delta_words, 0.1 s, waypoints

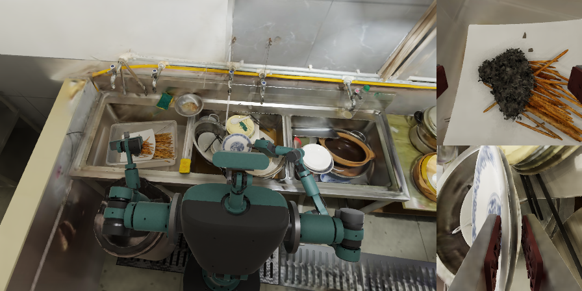R 195 1256 654, -76 51 40, 57 82 3, 13. L -470 1280 693, -14 81 56, 98 2 22, 82. Camera 1464, 1 89 46, 100 -2 0

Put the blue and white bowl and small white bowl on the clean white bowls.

R right 9 up 35 away 2 cw 7 tipleft 5 close 13 L right 0 tipaway 0
